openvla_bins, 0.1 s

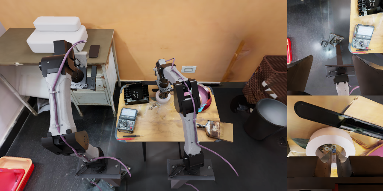R 131 1 1069, 0 45 89, 96 -25 13, 9. L -266 -35 754, 4 10 99, 100 3 -5, 87. Camera 905, -3 -57 -82

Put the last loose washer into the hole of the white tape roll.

128 128 128 128 128 128 0 128 128 128 128 128 128 255
